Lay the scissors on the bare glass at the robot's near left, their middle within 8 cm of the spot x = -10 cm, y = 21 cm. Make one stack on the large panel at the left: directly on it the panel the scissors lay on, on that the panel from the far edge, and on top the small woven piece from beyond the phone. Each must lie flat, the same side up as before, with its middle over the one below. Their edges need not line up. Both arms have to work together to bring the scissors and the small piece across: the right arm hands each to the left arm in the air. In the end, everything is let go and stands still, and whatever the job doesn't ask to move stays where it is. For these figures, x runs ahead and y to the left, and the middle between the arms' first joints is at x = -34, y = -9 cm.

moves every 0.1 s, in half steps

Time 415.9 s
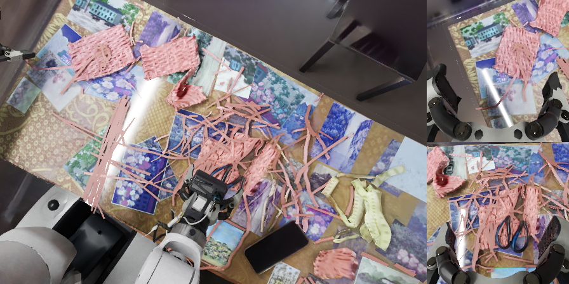C587 R504673238537557574589502454122e440669132 L388671322564558550562499422121e330665221

R503518491498504500494
R507534484494508501494
R510558476491512504486
R509566472491512506489
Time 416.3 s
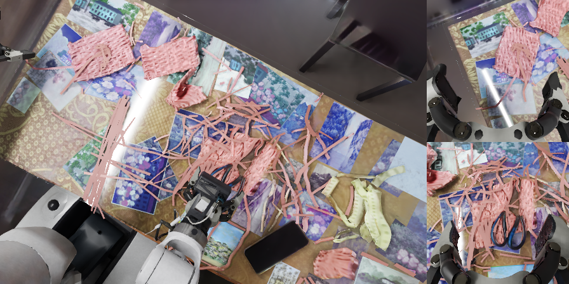C587 R506680234541560569586501448110e438669130 L388671322564558550562499422121e330665221

R506562475491510506493
R510560474491512504488
R511564472491514504489
R507566472491514506492
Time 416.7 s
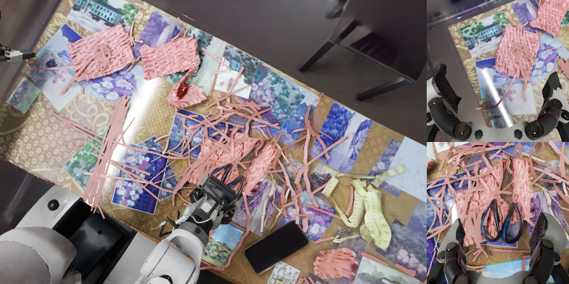C587 R509692229545565561581499441096e435669128 L388671322564558550562499422121e330665221

R506560475492512503488
R506550479492510503490
R503544481492508503493
R504534487496506503500
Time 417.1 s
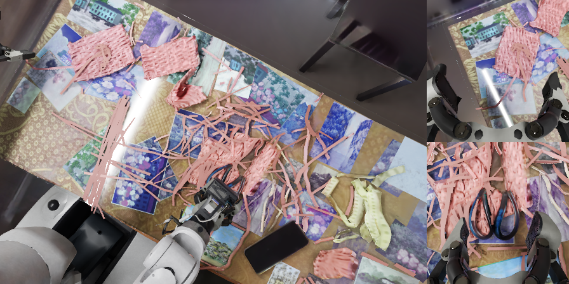C587 R510701225548568555577498436086e433668128 L388671322564558550562499422121e330665221

R502528489496504503500
R501518492
R501512494498504500495
R503514493498504500495
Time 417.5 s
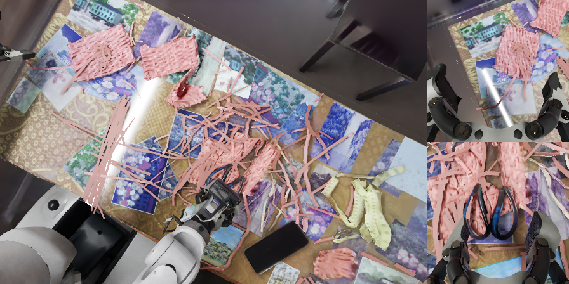C587 R511703224549569553575497434084e432668128 L388671322564558550562499422121e330665221

R501518494
R501516494498502502500
R503516491498504502500
R503514493
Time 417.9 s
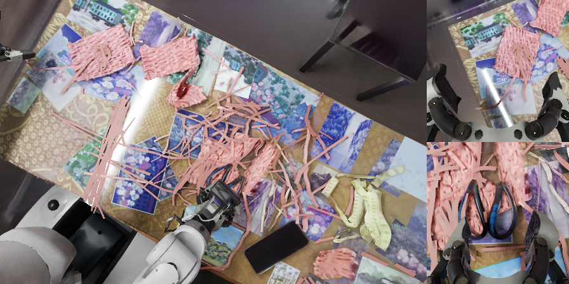C587 R511706223549570552574497433081e432668128 L388671322564558550562499422121e330665221

R501510496
R500506498
hold
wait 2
R500506500
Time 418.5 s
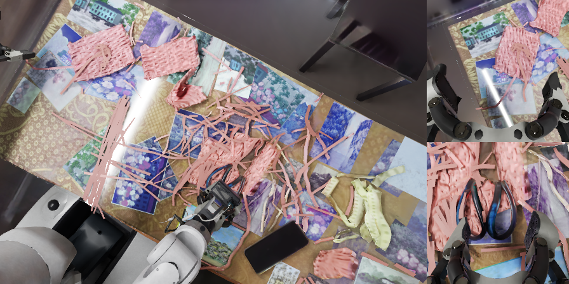C587 R512708222549570551574497433081e432668128 L388671322564558550562499422121e330665221

R500512500498502500500
R500514498
R498514502
R500514502
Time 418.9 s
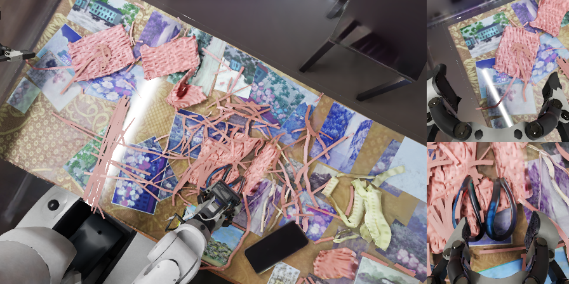C587 R512710222550571550573497432081e431668128 L388671322564558550562499422121e330665221

R498512502
R498508502
R498506502
R500506500
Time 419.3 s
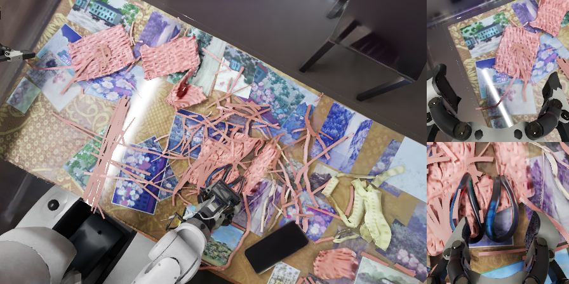C587 R512712222550571550573497432081e431668128 L388671322564558550562499422121e330665221

R500506500
R498506500
R498508500
R498508500
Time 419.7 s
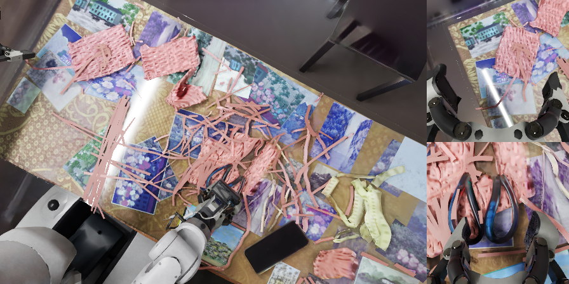C587 R512713222550570550573497432081e431668128 L388671322564558550562499422121e330665221

R498510500
R500500500
R500500500
hold
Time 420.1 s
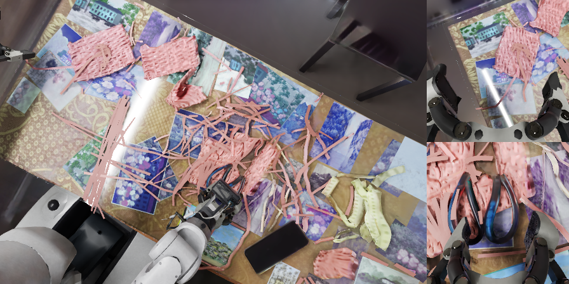C587 R512713222550571550573497432081e431668128 L388671322564558550562499422121e330665221

hold
R493500497
R487500494500498500500
R473500487500494500494
R462502480500490500494
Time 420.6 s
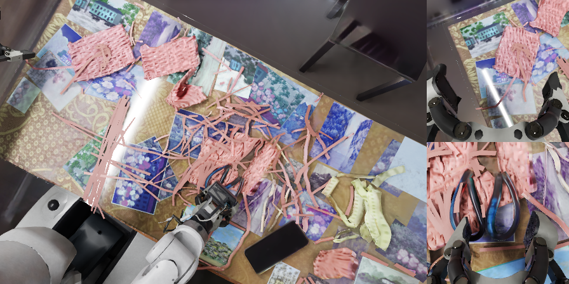C587 R510712221549570551574497433079e430668126 L388671322564558550562499422121e330665221

R457502475500490500494
R461504473500490500500
R470504481500494500500
R477504484498496500500
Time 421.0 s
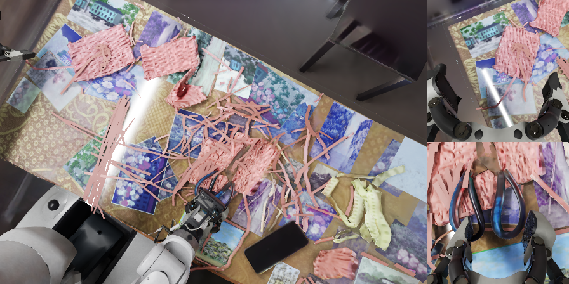C587 R503713217546570554578497438074e426665119 L388671322564558550562499422121e330665221

R479500485498494500500
R481500487
R493504495
R501508504
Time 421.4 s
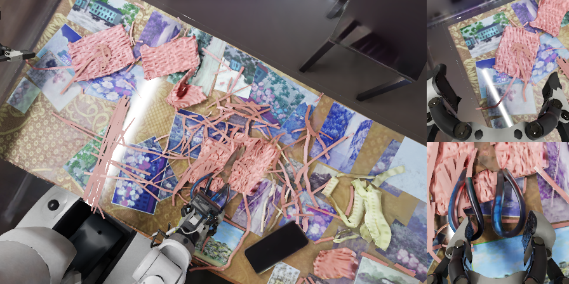C587 R500713215545570555580497439074e425664116 L388671322564558550562499422121e330665221

R503508506
R503508508
R503510508
R504510509
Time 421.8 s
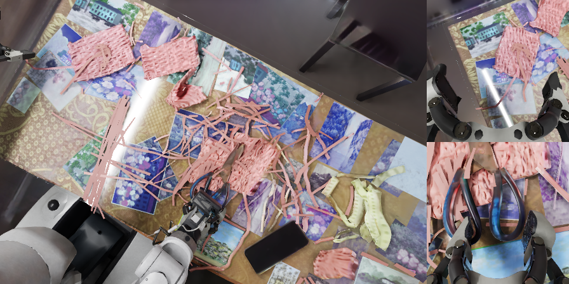C587 R501715216545570555579497439074e425665118 L388671322564558550562499422121e330665221

R501506506500498500487
R500506502500498500487
R500504498500500500491
R500504498
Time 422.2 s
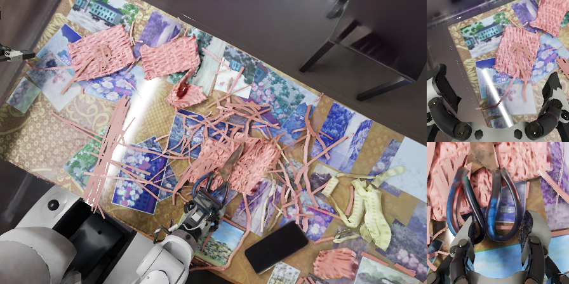C587 R501715217545570556580497440064e426665118 L388671322564558550562499422121e330665221

R500504498
R500504498
R500504498498500500486
R500504498498500500486
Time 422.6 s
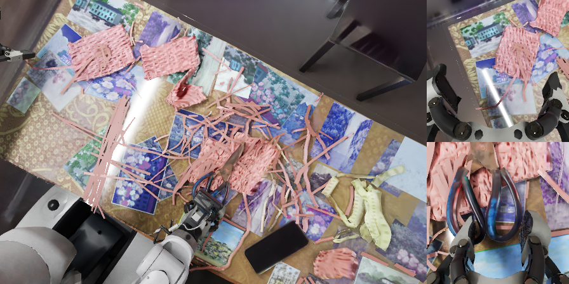C587 R501715217545570556580497440064e426665118 L388671322564558550562499422121e330665221

R498502498500500500486
hold
hold
hold
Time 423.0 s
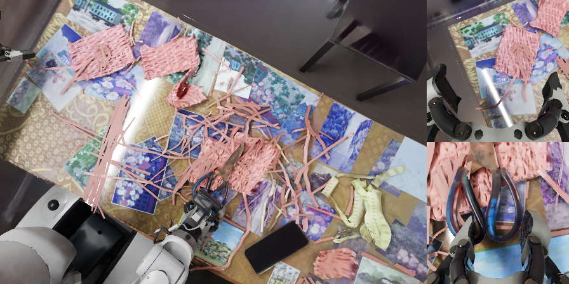C587 R501715217545570556580497440064e426665118 L388671322564558550562499422121e330665221

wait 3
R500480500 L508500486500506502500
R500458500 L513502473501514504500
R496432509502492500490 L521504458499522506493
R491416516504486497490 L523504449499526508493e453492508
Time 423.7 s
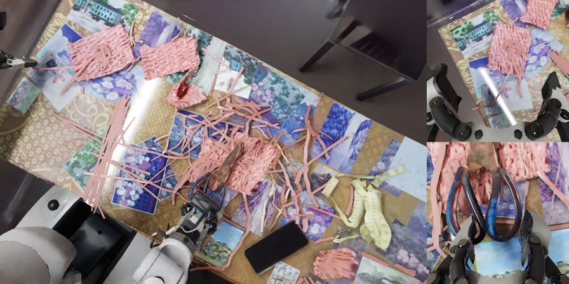C587 R499709216541572555582497443064e427665117 L391671316568560542553500415117e328664221

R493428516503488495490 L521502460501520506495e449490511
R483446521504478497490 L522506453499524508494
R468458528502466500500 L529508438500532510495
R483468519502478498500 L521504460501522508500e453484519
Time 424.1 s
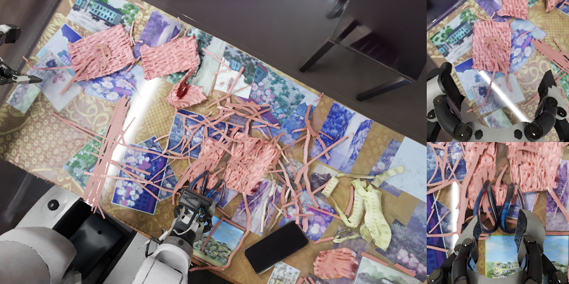C587 R494701220532572561590497457050e431664115 L396671306571564530537502407110e320663223

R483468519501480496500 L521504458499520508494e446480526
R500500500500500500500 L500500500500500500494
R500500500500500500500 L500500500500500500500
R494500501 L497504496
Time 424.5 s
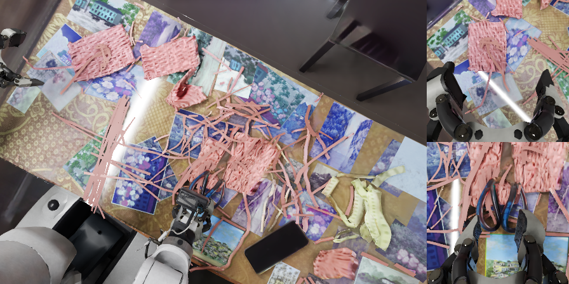C587 R493701219529573561591497460050e432664115 L397671305571564528534503406105e315661226

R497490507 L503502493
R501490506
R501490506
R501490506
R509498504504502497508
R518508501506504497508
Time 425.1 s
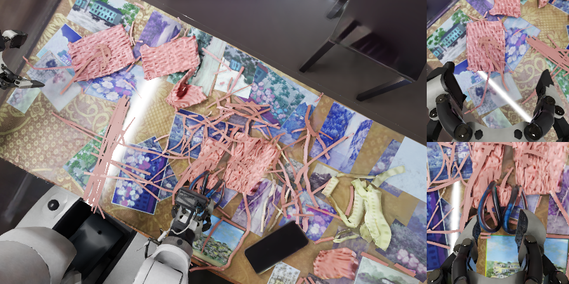C587 R493700220530572563592497460054e432664115 L398672304571565527533503406105e314660226

R524518496504508499521
R521520492502508500516
R517516495502506500510
R515512495502504498500
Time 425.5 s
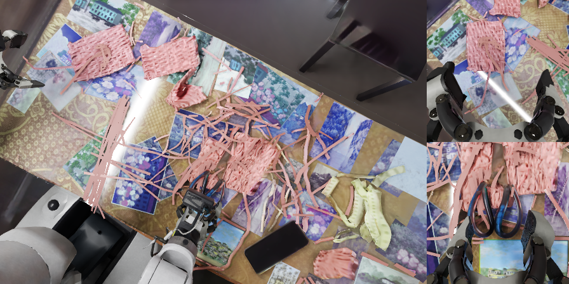C587 R497704219533571563590497457072e432664115 L398672304571565527533503406105e314660226

R511508496
R511508496502504500509
R513510496502506500509
R511512496502506500506
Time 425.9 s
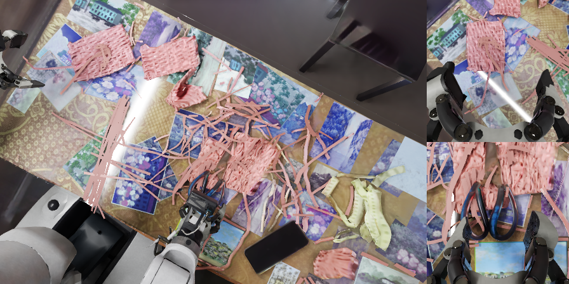C587 R499705219535570563589497454080e432664115 L398672304571565527533503406105e314660226

R510508498
R506504499
hold
hold
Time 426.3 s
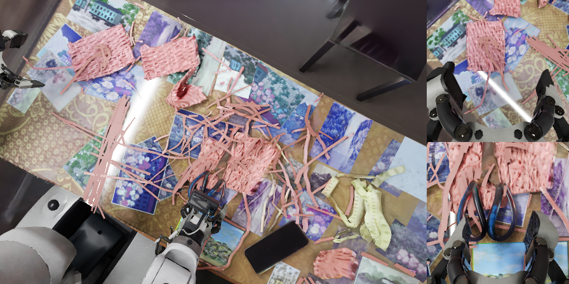C587 R500706219535570562589497454080e431664115 L398672304571565527533503406105e314660226

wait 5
R500512498
R499522496500504500500
R495520497
R492518499
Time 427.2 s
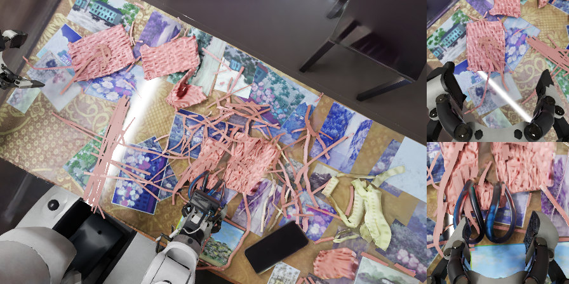C587 R500709218537570562588497452080e430664115 L398672304571565527533503406105e314660226

R496518501
R496520499
R496516501
R496514503500502500494
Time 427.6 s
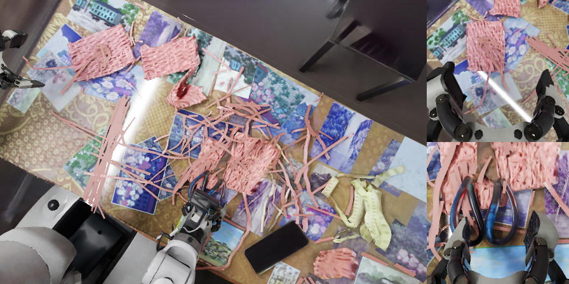C587 R500712218537569562587497451080e430665115 L398672304571565527533503406105e314660226

R497514505500502500494
R497514509
R499508506500500500485
R498502502500500500486
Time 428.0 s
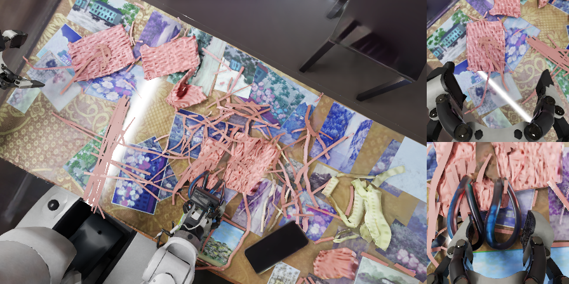C587 R500714219538569561587496451071e430665116 L398672304571565527533503406105e314660226

R496500501500498500491
R498500500500498500493
R498500500500500500493
R498500500500500502493
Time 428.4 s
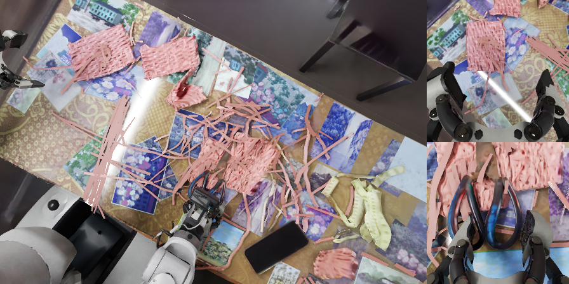C587 R500714219537569561587497451068e430665116 L398672304571565527533503406105e314660226

R498500500500500502482
hold
hold
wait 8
R500480500
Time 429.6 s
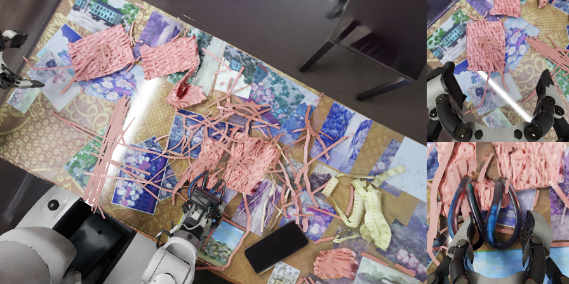C587 R499714219537570561587497451068e430665116 L398672304571565527533503406105e314660226

R500460500
R503446504
R505444503
R504464501
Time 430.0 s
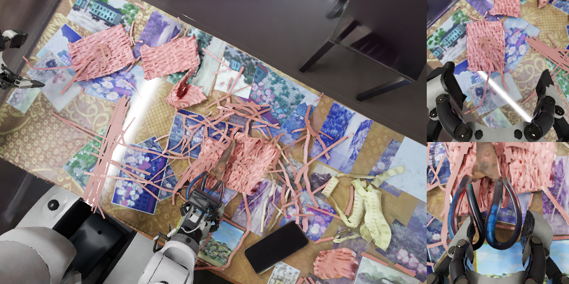C587 R499707219536571561587498451068e430665116 L398672304571565527533503406105e314660226

R505482503
R502496502
hold
hold
R502496502
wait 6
R496480501500496498490 L505502485500508502500
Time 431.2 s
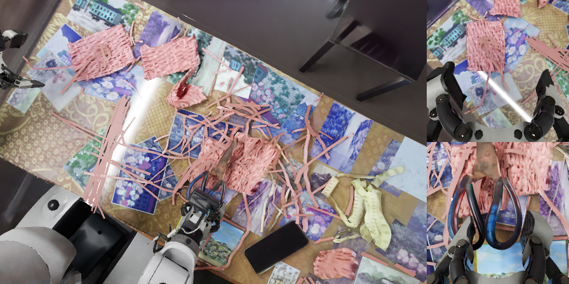C587 R499704220537570561587497451068e430665116 L398672304571565527533503406105e314660226

R492458503500494498490 L513502471501514504500
R474456515500480500490 L526504451499524508494e465480529
R460466524500468500490 L531506437500532510494e455472543
R474482513500480500490 L519506458501522508495
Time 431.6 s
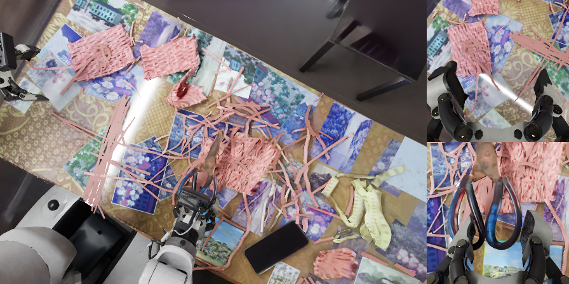C587 R494696222528570566593497464068e434665115 L402672294571569514516504401099e308657232

R472482513500478500490 L521504460501522506494
R459480520500470500490 L529502446499530508495e478474545
R470482515500478498490 L525502457499522506500e472470546
R468482516500476500490 L521504458501522508495
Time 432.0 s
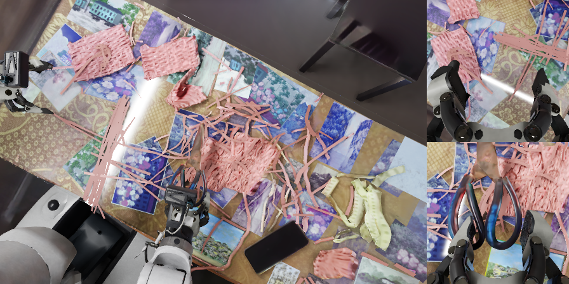C587 R488693225518570569597496478068e438664114 L407673286570572504501504400095e305653238

R457478522500468500490 L528506442501530508495
R471482517500476498490 L525500457501522506500e491474542
R470484515500476498490 L525502457501522506494e493468552
R459484520500468500490 L527504446502530510495
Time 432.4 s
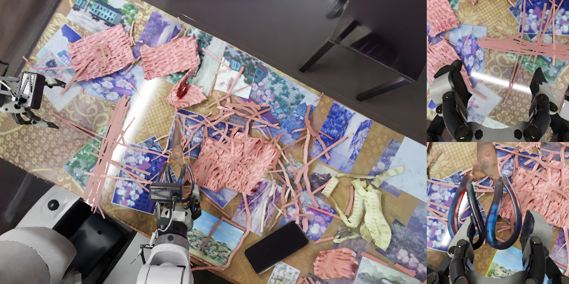C587 R479689229502570572600497500068e444664115 L412674275565576491481504402087e305648247

R470488515500476500490 L523504457499524506500
R474492515498478500490 L523502459501522506495e514478544
R463494519498470500490 L529504446499528508495e522474553
R472492515500476500490 L523502457501524506500
